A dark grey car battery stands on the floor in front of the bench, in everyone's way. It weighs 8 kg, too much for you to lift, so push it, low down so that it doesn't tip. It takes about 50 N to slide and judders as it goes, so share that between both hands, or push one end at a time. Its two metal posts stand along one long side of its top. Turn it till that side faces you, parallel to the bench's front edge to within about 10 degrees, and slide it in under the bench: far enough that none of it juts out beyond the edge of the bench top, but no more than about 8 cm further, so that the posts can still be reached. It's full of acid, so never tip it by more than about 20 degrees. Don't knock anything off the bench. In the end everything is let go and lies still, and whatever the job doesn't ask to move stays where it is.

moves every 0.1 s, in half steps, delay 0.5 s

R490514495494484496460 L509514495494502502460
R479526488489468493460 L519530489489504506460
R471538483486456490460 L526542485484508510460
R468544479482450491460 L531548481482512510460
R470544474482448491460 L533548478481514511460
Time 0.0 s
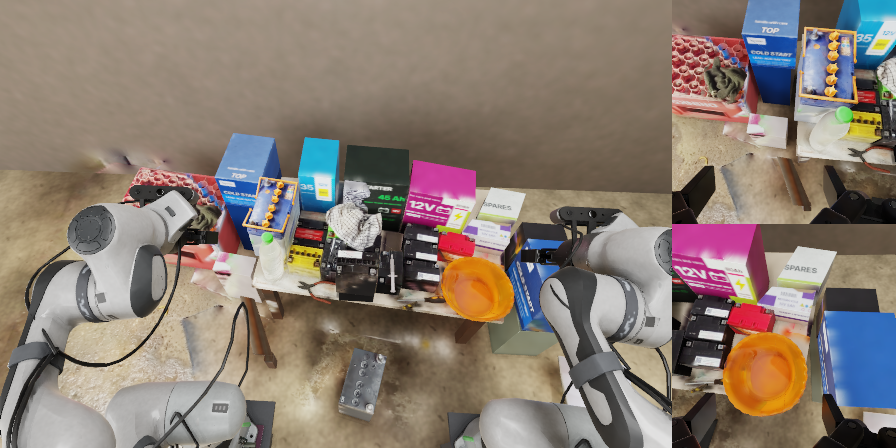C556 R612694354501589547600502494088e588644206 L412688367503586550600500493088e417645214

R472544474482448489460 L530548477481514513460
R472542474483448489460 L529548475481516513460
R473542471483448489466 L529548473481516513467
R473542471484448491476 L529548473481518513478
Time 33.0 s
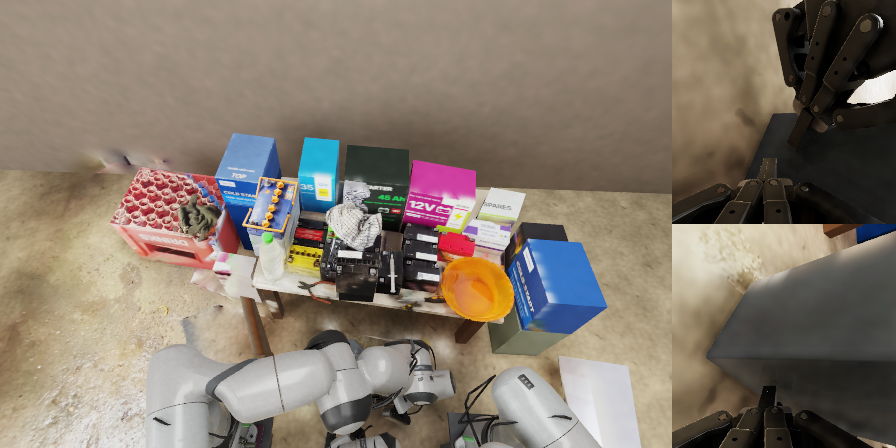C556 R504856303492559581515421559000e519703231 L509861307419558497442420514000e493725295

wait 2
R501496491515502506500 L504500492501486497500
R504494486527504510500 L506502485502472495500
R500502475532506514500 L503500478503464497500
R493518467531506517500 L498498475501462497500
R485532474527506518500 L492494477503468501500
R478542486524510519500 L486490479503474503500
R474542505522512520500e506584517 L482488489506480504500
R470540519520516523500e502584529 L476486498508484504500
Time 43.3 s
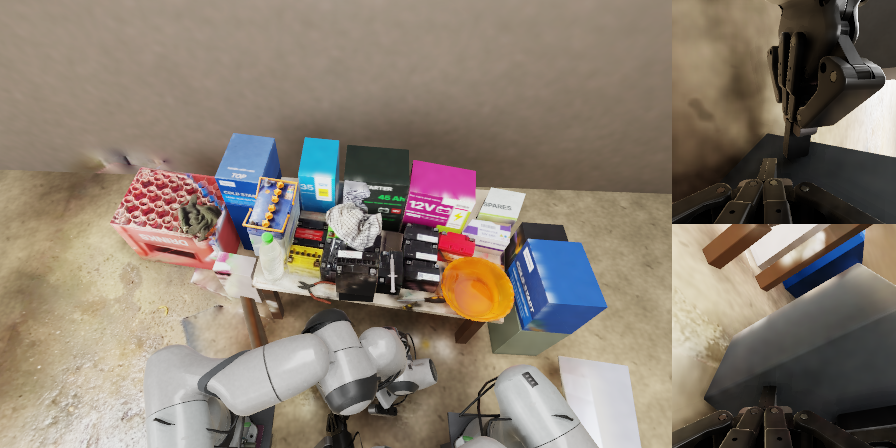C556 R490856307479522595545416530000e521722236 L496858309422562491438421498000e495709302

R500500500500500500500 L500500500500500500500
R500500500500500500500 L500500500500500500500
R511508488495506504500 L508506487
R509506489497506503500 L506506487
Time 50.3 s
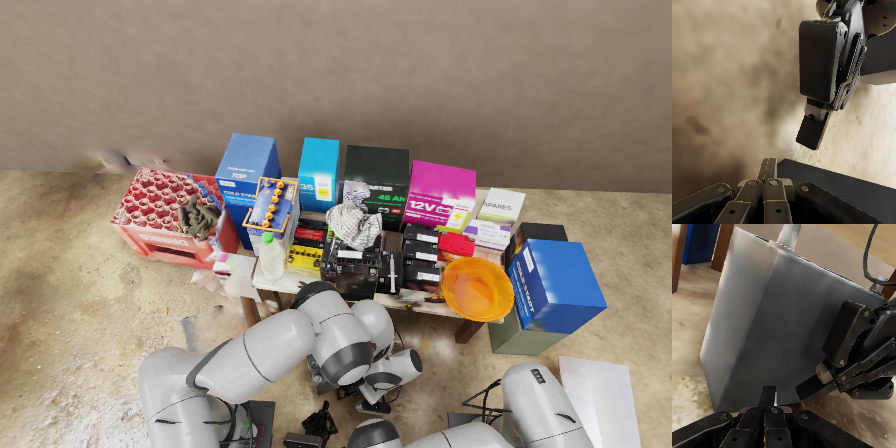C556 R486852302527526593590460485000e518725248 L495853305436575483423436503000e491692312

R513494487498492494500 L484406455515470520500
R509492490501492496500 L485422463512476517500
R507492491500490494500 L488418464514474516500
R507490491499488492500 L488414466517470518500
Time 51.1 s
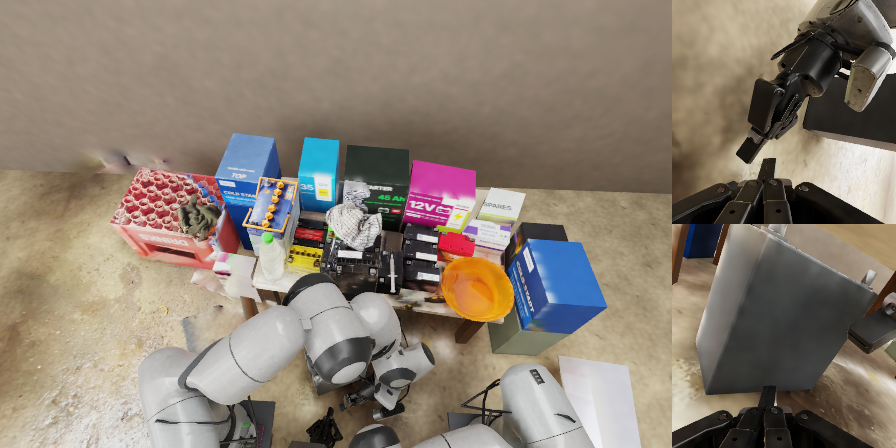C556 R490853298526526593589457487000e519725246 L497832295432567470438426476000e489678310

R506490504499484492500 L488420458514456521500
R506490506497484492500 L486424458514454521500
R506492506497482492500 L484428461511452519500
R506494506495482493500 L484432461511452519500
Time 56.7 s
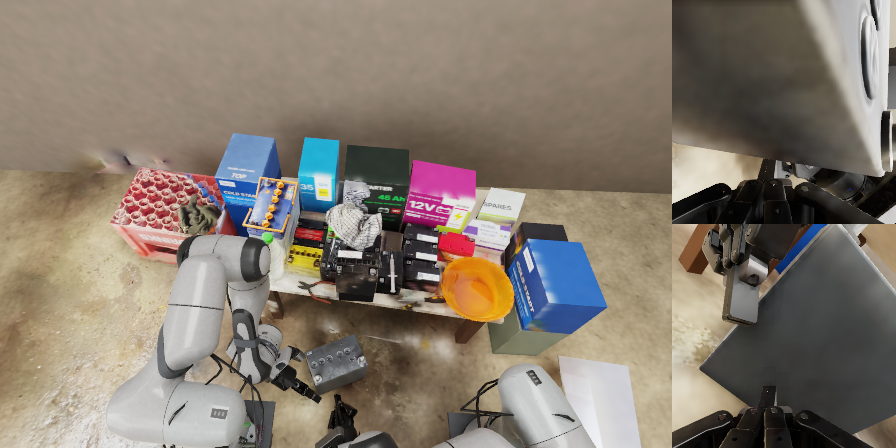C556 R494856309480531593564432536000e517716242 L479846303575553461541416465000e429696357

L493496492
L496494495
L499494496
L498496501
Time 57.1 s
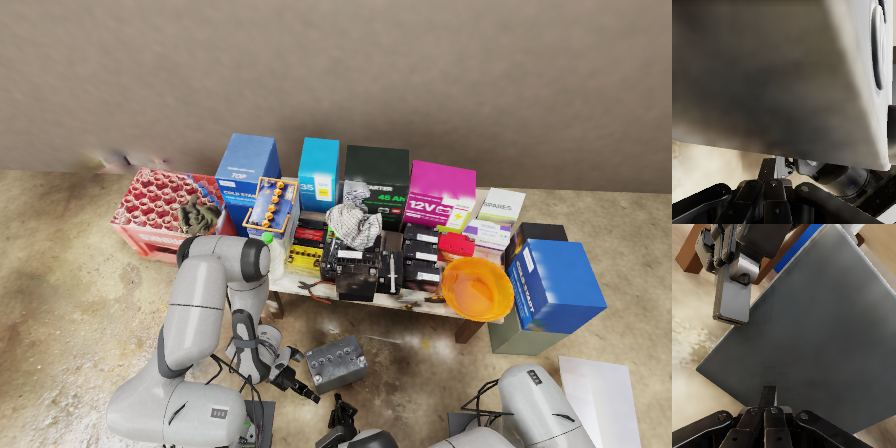C556 R494856310480530593564432535000e517716243 L478847303575553461541416464000e428697357

L499496503
L499496503
L499496503
L499498503
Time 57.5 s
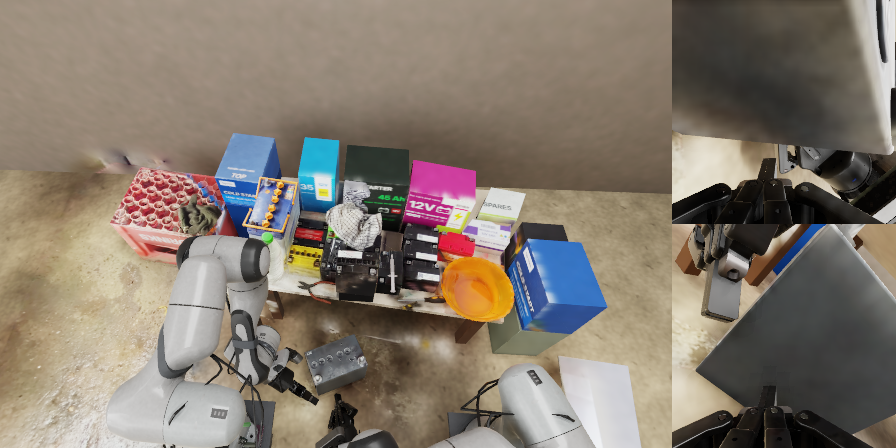C556 R494856309480529593564432535000e517716243 L476847301575554460541416464000e428697357

hold
hold
hold
hold
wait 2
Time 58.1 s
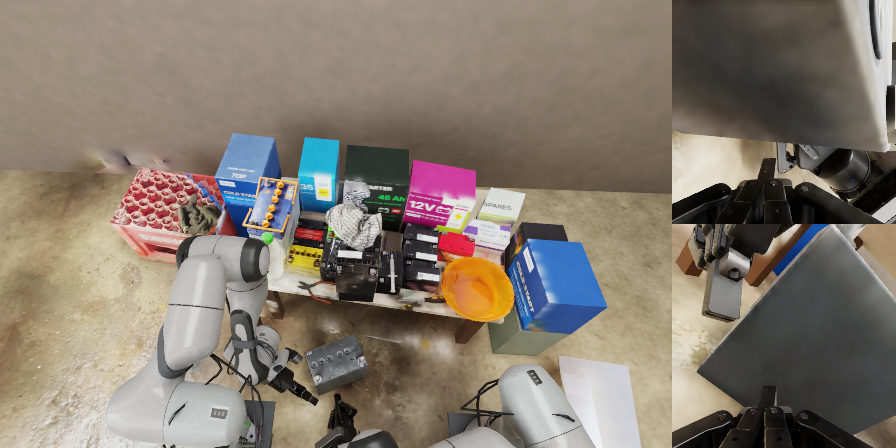C556 R494856309480529593564432535000e517716243 L476847301575553460541416464000e428697357

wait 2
R501502504499500503500 L513510506503496490500
R503504508 L525522512508492480500
R504504511498498505500 L538536517514486472500
R503506514496498508500 L546550518517482464500
R501504515497498510500 L550562515519476464500
R502502512495500510500 L551570512519472464500
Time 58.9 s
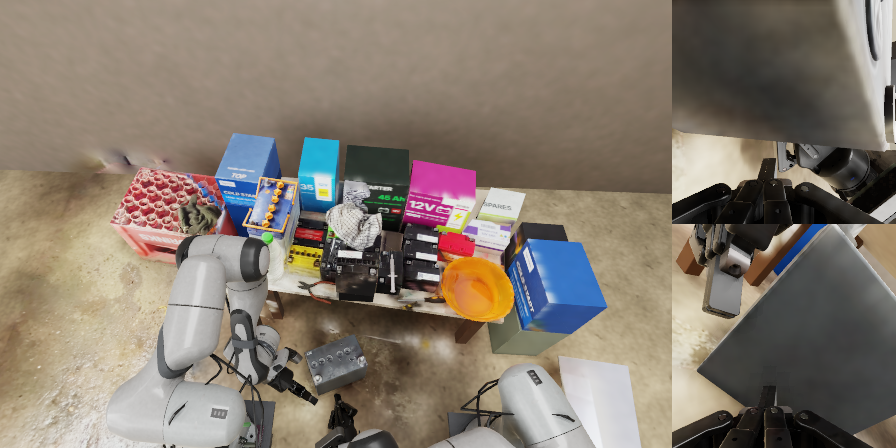C556 R494856309480529593564432535000e517716243 L476847302574554460541416464000e428697357

R498498511495504510500 L549572513521470468500
R494496515495506510500 L545570514522468471500
R491494524496514508500 L529558524524470479500
R488492532498522507500 L513544531524472485500e469576477
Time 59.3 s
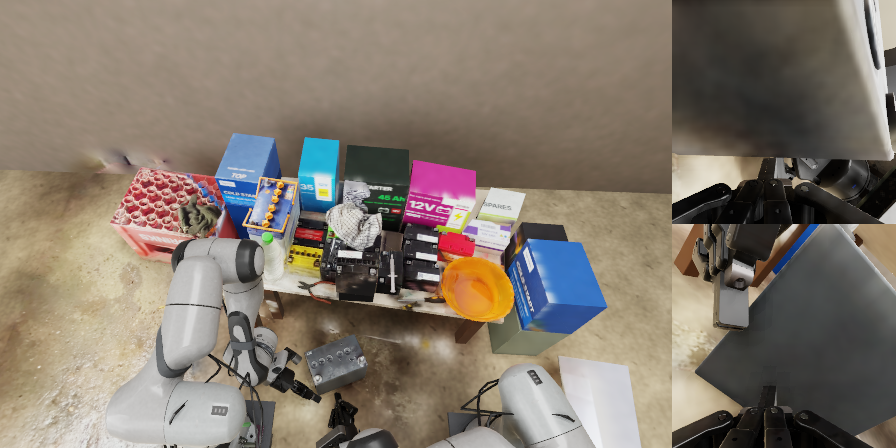C556 R494856311479529593566434536000e517717243 L480848304581548466534415460000e423702357

R485488537501524504500 L507530546519476489500e487546486
R486482539504522501500e490496539 L503522558514480493500
R487478536507520495500e491496535 L500518568511484496500
R484472546511520494500e492498537 L498518581512484498500
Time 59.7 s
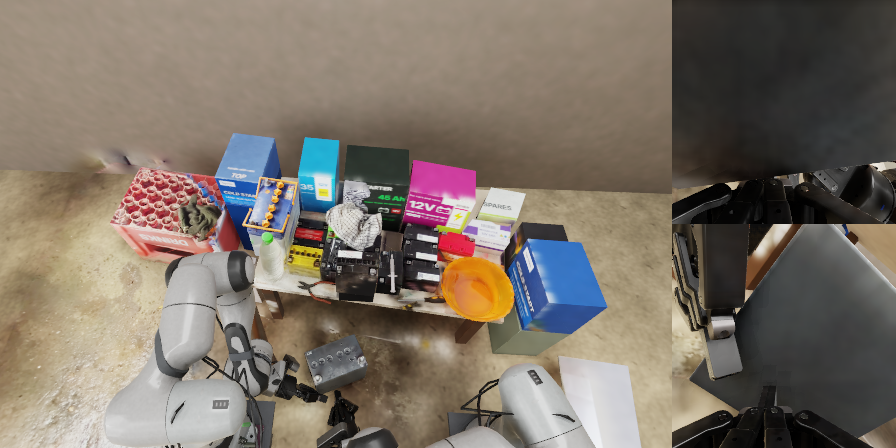C556 R494856312478528593569437535000e517717244 L485855305589540480528415456000e416715356

R478464552512522492500 L497516594513482500500
R474458560514520493500 L493516608513480500500e514492504
R471452569516518492500 L491512620513478500500e517486505
R469446576517516494500 L490510630515478499500
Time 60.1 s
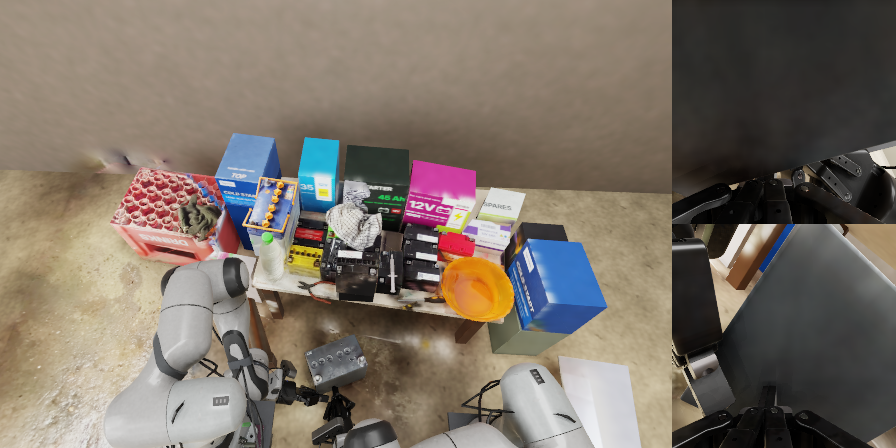C556 R492856316483528594574440531000e516717248 L486858306593537492528417451000e411722354

R466446579518516490500 L487508634514482504500
R461446583517514488500 L481506640515484507500
R460446586516514486500 L476504646515486512500
R460446586517510488500e495500540 L480504644515484512500e528450514
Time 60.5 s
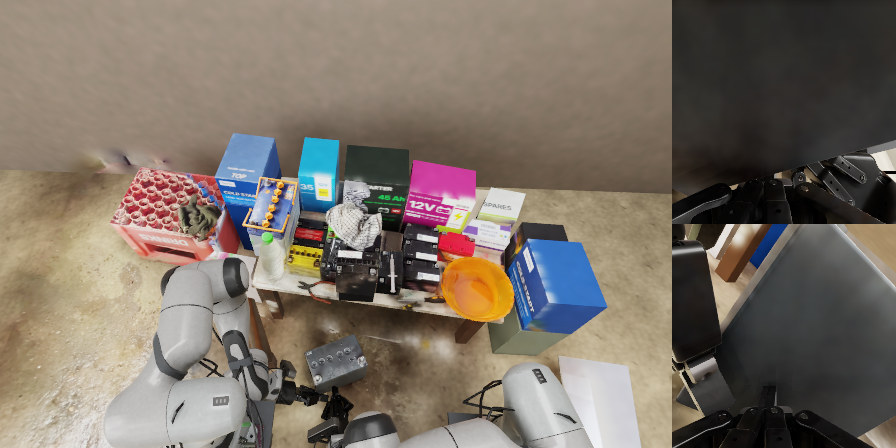C556 R492856316492528596575438524000e515718251 L485858306593537494530418451000e411722354

R461448583518510490500 L484506643514484510500e534452514
R462448579517506494500 L488508644515484507500e538458512
R460448580516506492500 L483506646517486511500
R460446581516506492500e497500527 L489506646515486507500
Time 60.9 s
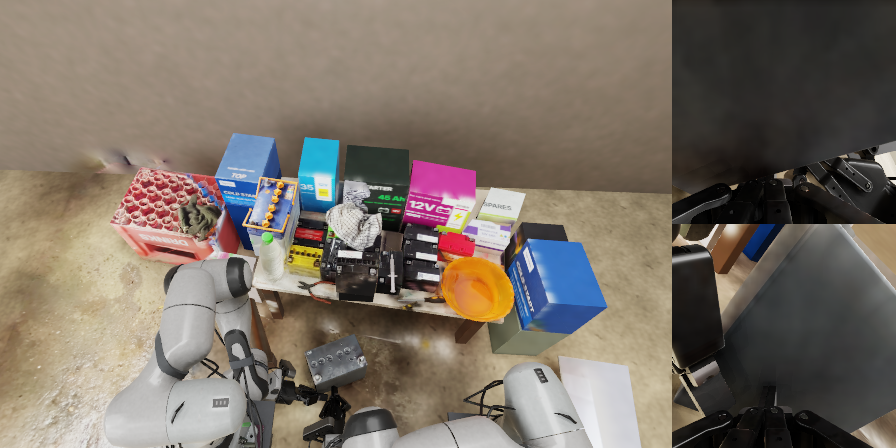C556 R492856316499529596574436520000e515718253 L485858307592539494531419451000e413721354

R460448580516506492500 L493506646514482504500
R461448577517504494500e497498522 L497506645515480501500e521472505
R460448575517504494500 L501508644515480501500e525474504
R461450577516506492500 L496504647515482506500
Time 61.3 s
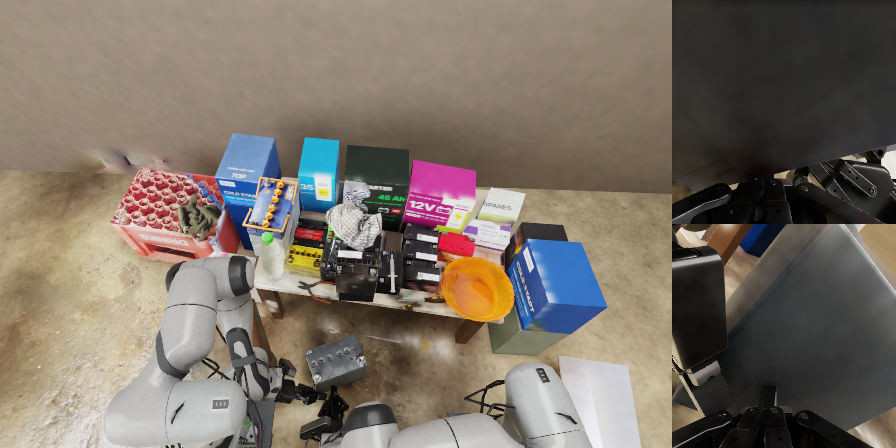C556 R492855316504529596572433518000e514718255 L484858307590542493534420450000e415719355

R462450573514504493500 L502506645514482504500e532468506
R461450571515502495500 L504508645515482501500e535470505
R462450566516500497500 L507510648515480501500e541474503
R463450564516500497500 L509510643515482499500
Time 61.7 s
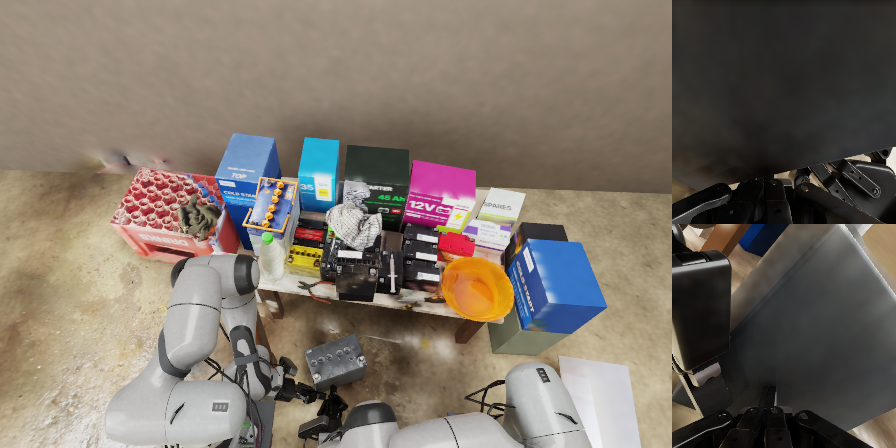C556 R491855316506529596571431516000e514718256 L483859308589545493535421449000e418717355

R461450571514502493500e497496522 L506508646514484504500
R460452569514502493500 L507506648513482502500
R462452566514502493500 L507506648513480500500
R461452564515500495500 L509506649513480500500e522478501
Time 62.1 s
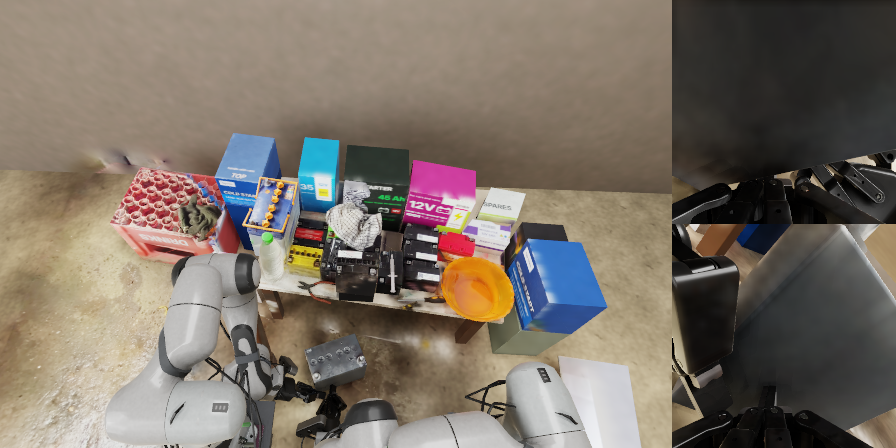C556 R491855317508529595570430515000e514718257 L483859309588546493537422449000e420716355

R460450561516500497500 L511508647512480498500e526480502
R460450556516498497500 L512508646512480498500
R461450554514498497500 L512508646514480497500
R460448550514498497500 L512508646514480497500
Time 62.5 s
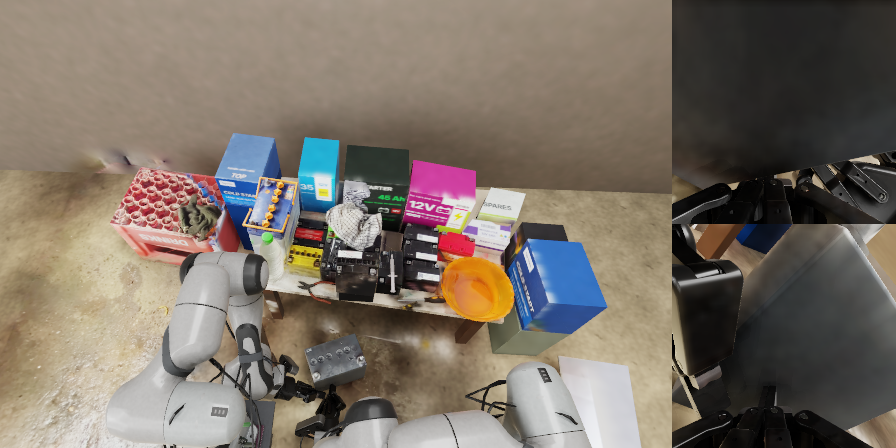C556 R491854317510529595569429515000e514718258 L482859309587548492538424448000e425714356

R459448548514498497500 L512508646513478495500
R459448546514498497500 L512506646513478495500
R458448544514498497500 L512506646513478495500e521486499
R460448543515498499500 L512506646513478495500e523486498
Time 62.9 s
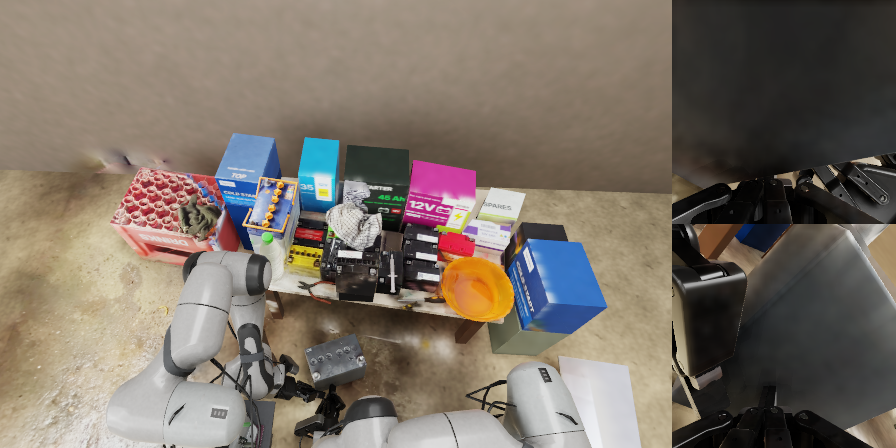C556 R490854317511529595568428514000e514718258 L482859309586550491538424448000e427714356

R459448542515498499500 L512506646513478495500
R459446542515498499500 L512506646513480495500
R500500500500500500500 L500500500500500500500
hold
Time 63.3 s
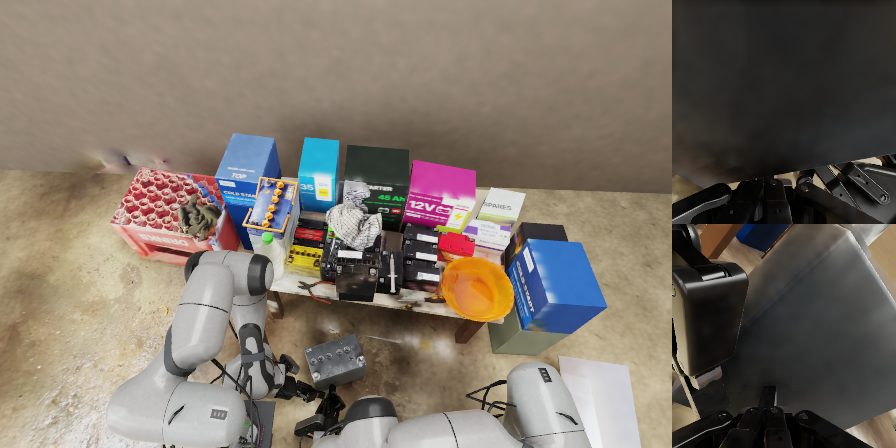C556 R490854317511529595568428514000e514718258 L482859309586550491538424448000e428713355

L500498500
hold
hold
L498496501e490500501
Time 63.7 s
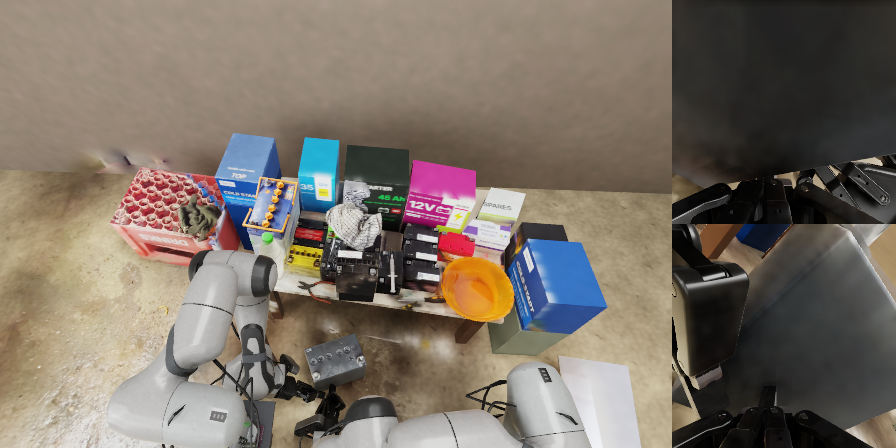C556 R490854317511529595568428514000e514718258 L482859309586550491539424448000e431713355

L498496501e490502501
R494494508502498493500 L496496514
R492488520502498489500 L497496528502496495500
R487482530503498484500 L498498543504496494500
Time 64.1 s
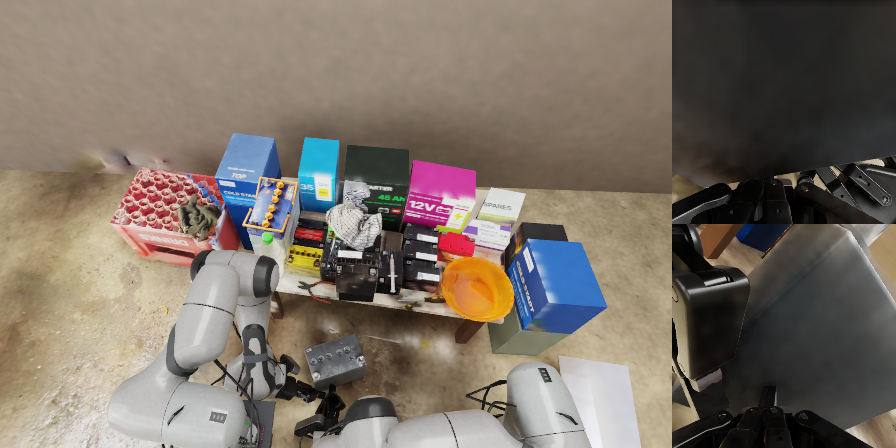C556 R490854317511529595568428514000e514718258 L482859309586551491539425448000e432713355

R481476538506498481500 L501498557507494491500e494498502
R476470546508498480500 L501498571509492490500e494498502
R470464555510498480500 L502500586511492490500
R465458565512498479500 L501502601513490489500
R462454574512498481500 L502502616515488488500
R461454577513500483500 L499500621516488490500
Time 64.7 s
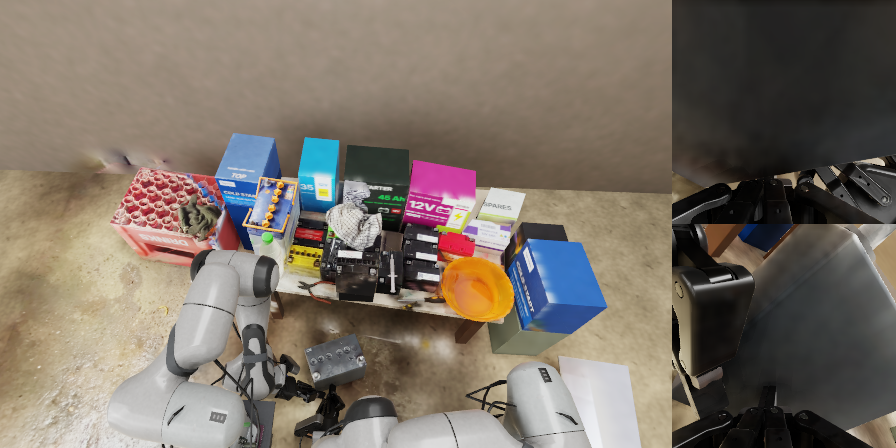C556 R490854317511529595565426515000e514718258 L482859309586551491539424447000e432713355

R460458580511500483500 L498500621517488494500
R461460583511500483500 L498500623516488497500e497480503
R461462590511500482500e500508532 L495498627516486499500e501474504
R459464595510502480500 L492496630517486500500
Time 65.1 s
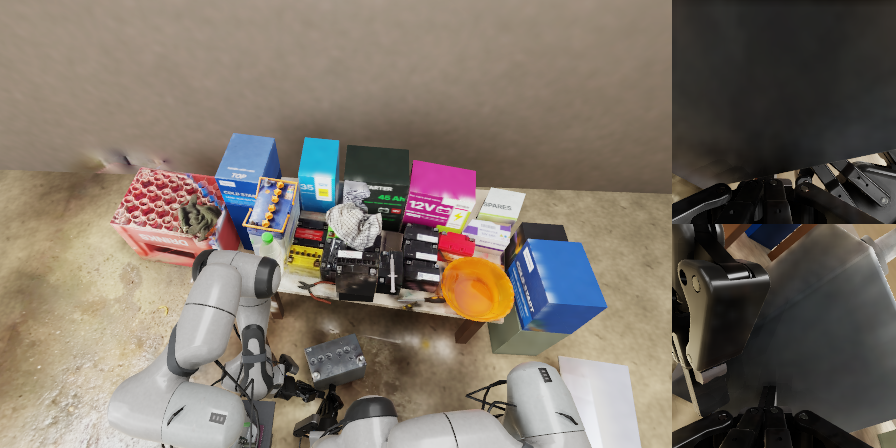C556 R490854317512528595558420516000e514718258 L482859309587549491537424446000e432713355

R461466600508502480500e501510540 L493494632516486503500e504464505
R459468607507502478500 L488492637517484505500e508458504
R459470614507500478500e502512548 L488490637517484507500
R459470614507502478500 L486488642517482507500
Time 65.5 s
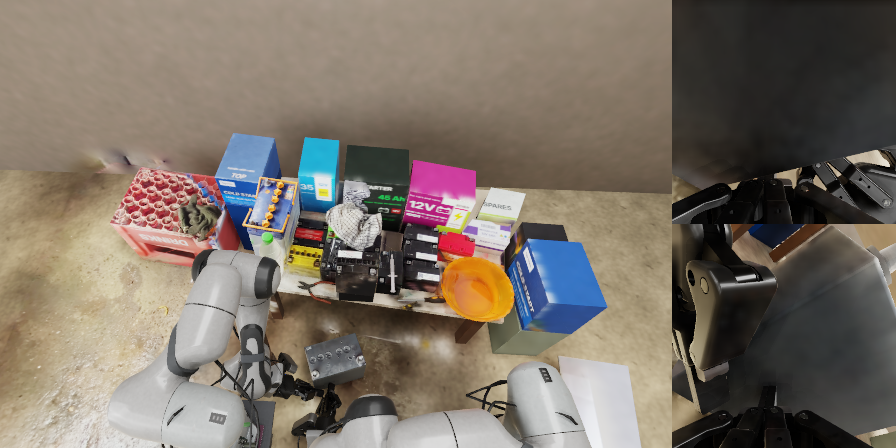C556 R489853318514528595554418516000e514719259 L481858310587548491536425445000e433713355

R457468625507500477500e501514552 L488488644517480505500
R456470623505502479500e502512554 L492490642516480503500
R500500500500500500500 L500500500500500500500
hold
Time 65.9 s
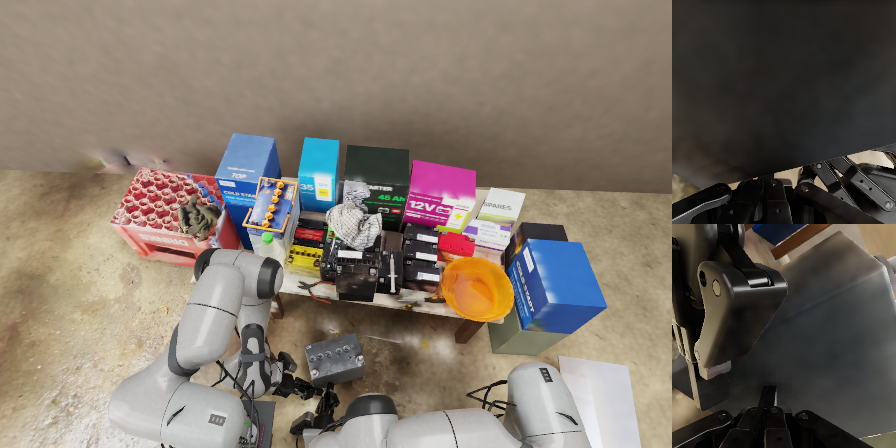C556 R489853318515528595551415517000e514719260 L480859311587549491537425444000e434712355

R497496510 L507504495
R498496505 L507504495
L507504495
L507504495
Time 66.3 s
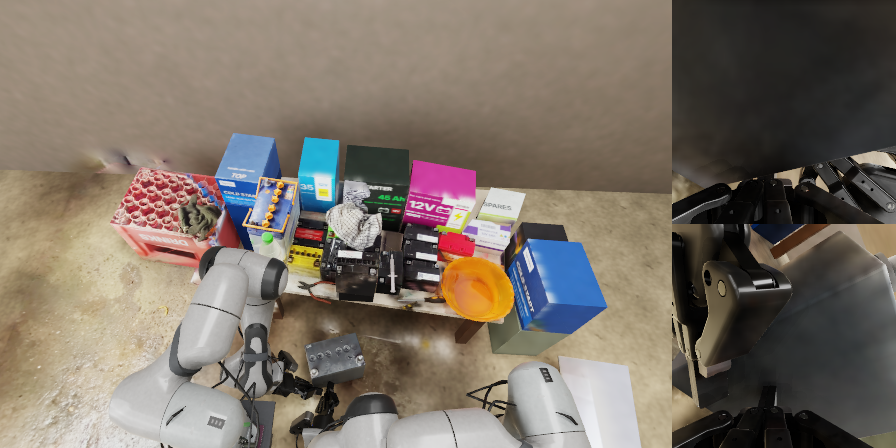C556 R489853318516528595550415516000e514719260 L480859312585552491539427444000e437711354

L507504495
L505506496
L505506496
L503506497
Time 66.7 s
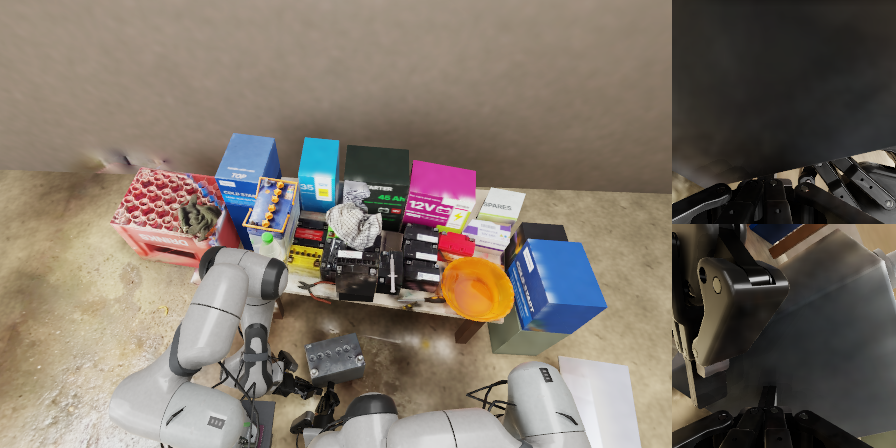C556 R489853319516527595551415516000e514720260 L480859312585552491538427444000e437711354

L501506497
L499506498
L499506498
L500504500
L501504502
L501504504
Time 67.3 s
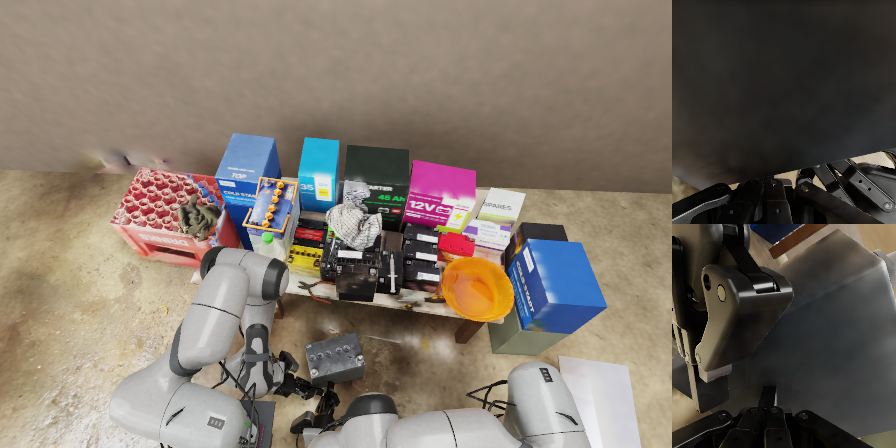C556 R489853319516527595551415516000e514720260 L481859311585552491538427443000e438711354

L501502504
hold
hold
hold
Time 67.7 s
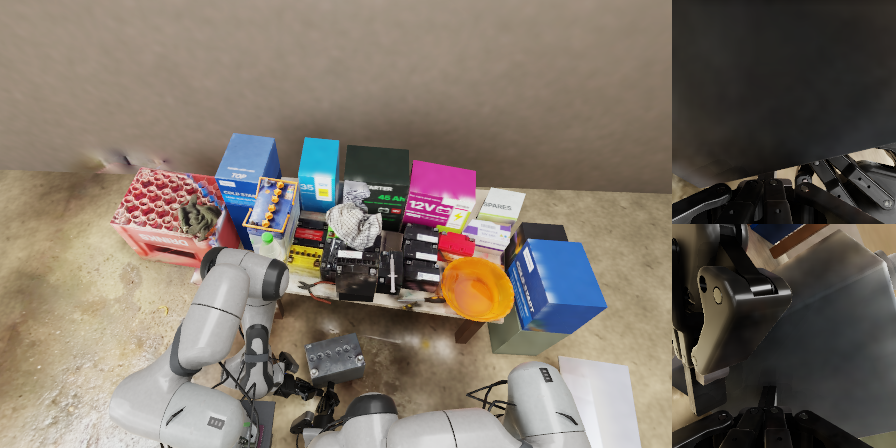C556 R489853319516527595550415516000e514720260 L481859311585552491538427444000e438711354

hold
R500498506500500494500 L498498511501498502500
R497494516499498490500 L500500523501496502500
R491492524500498487500 L500500536503494501500
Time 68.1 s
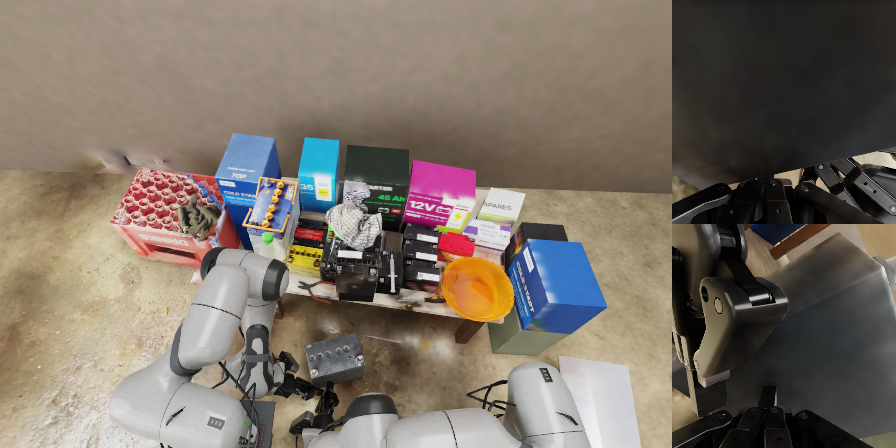C556 R489853319516527595550415516000e514719260 L481859311585552491538427443000e438711354

R488488532502498489500 L502500548505494502500
R485486537502498489500 L502502561507492502500e512488498
R482482544505498490500 L501502571509490501500e515486499
R478478552505498490500 L502500584511490501500
R474476560507498489500 L501498595513490500500
R470472567509498489500 L501496606515488499500
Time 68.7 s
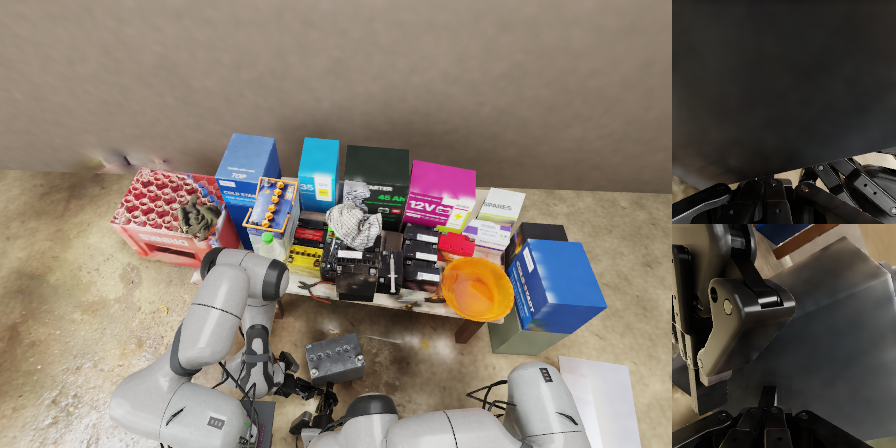C556 R489852319516527595546413517000e514719260 L481859311585552491538427443000e438711354

R467468575509498489500 L499496619516486499500
R465468576509500490500 L496494622517486500500e513472500
R464470578511500494500 L494492623515484501500e515470499
R464470578511500494500 L491492626516484503500
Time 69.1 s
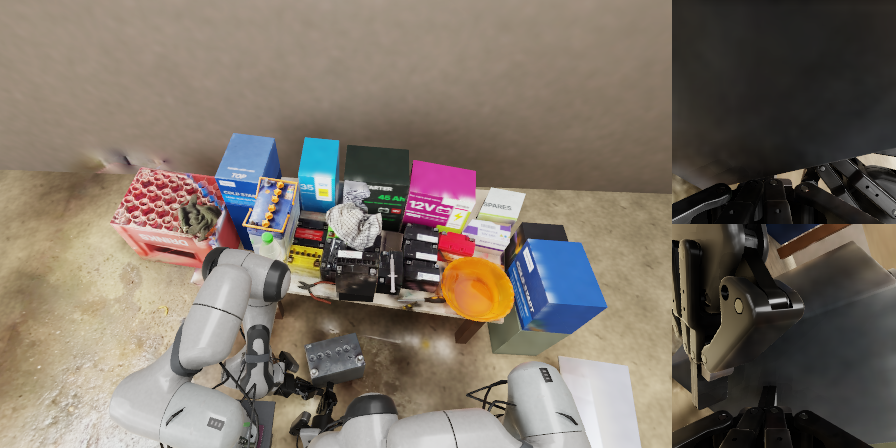C556 R489852319516527595541411519000e514719260 L481860311585552491539427443000e439711354

R462470579511498496500 L489490629514484504500
R460470580511498496500 L486488630514482504500
R460470580511498496500 L484486632515482506500
R458470580509498497500 L481484636515482506500e510454503
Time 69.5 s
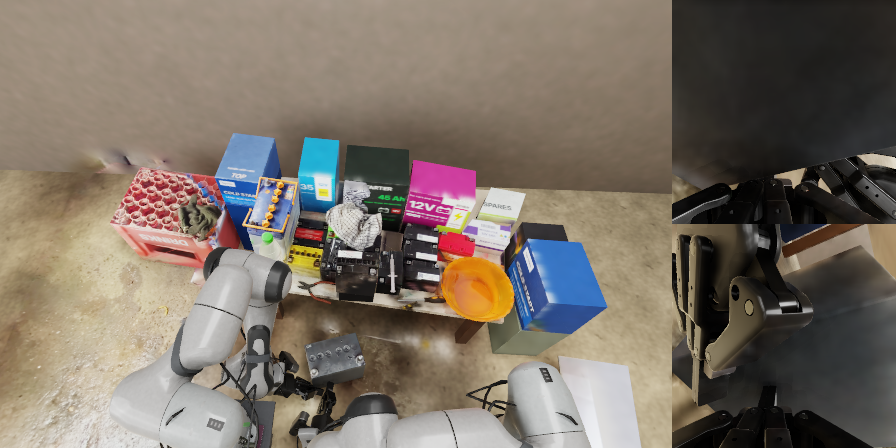C556 R489852319517528595536409520000e514719260 L481860311585552491538428442000e440711353

R458472586509498497500 L481482636515482506500e513452502
R458474586509498497500 L481482636515482506500
R460476586509498497500 L481480636513482506500
R459476584509498497500 L483480635513480506500
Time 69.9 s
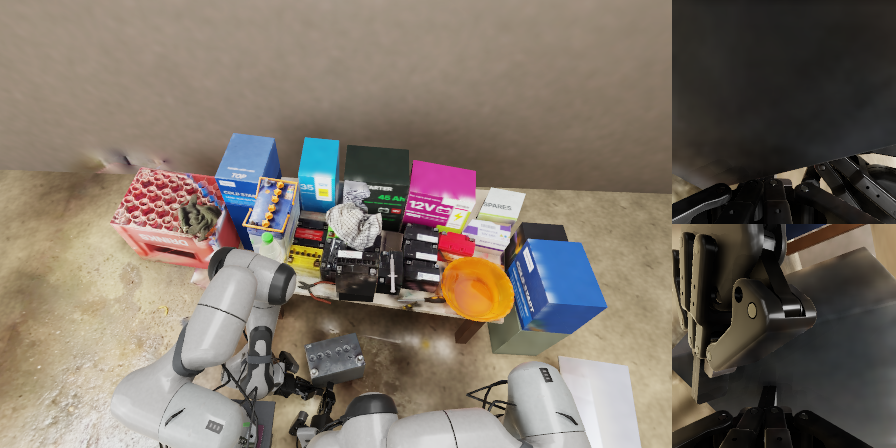C556 R489852319518528594534408521000e514719260 L481860311585552491538429441000e443711353

R462478587509498497500 L483478635513480506500
R462480587509498497500 L483478635513480506500e509448501
R463480589509496497500e503516533 L483476635513480506500e511446501
R463480589509498495500 L482474637513480506500
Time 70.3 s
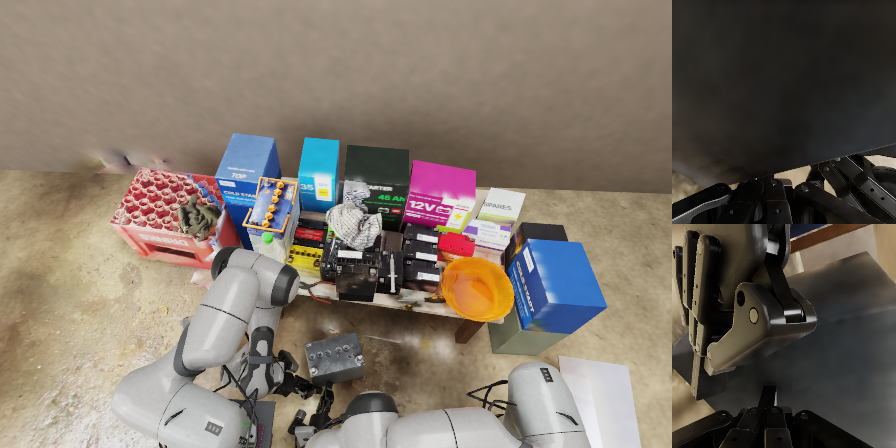C556 R488852319519528594531407521000e514719261 L479860313584554493540430441000e445711352

R463482589509498497500 L482474637513480506500
R463482595509498495500e503518539 L483472639513480506500
R463482589509498497500 L485474639514480504500
R465484595509498497500e503518539 L483472641514480504500
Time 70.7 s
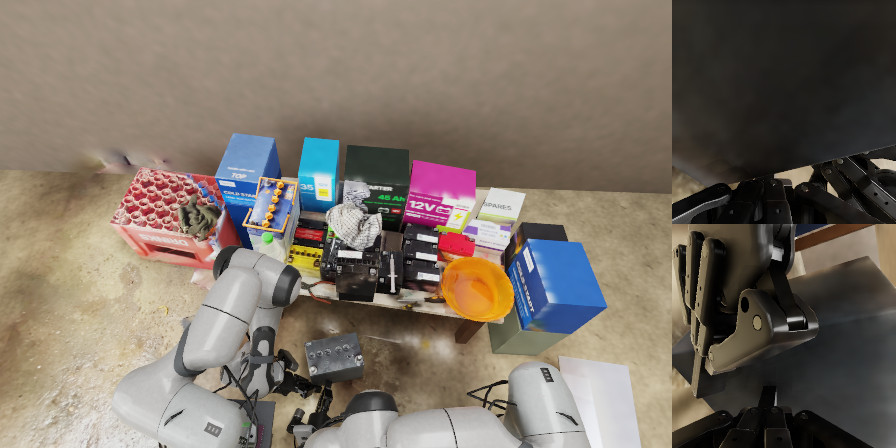C556 R487851320520528594530407522000e514719261 L479860314583556494542431441000e446710352

R465482588509498497500e502516537 L487474640514480504500e507450502
R468484591509498497500 L490476641514480504500e511452501
R470484584510498499500 L491478641514480504500e515452499
R467484583510498499500 L490476641512480504500
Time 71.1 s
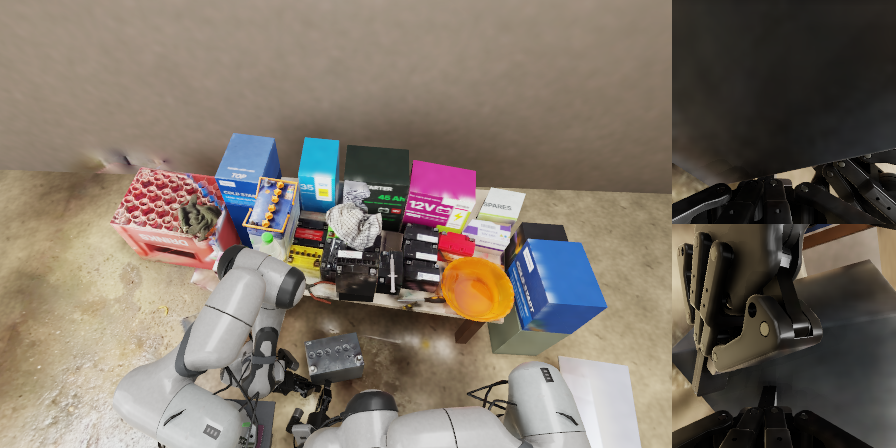C556 R487851320520528594528407522000e514719261 L478860314582557494543432441000e449709351

R469486587508498499500 L490474641513480506500
R469486589509496497500e504518535 L488472642514478504500
R469486587508496497500 L490474643514478504500
R469486583508496499500 L491474641513480502500e501452504
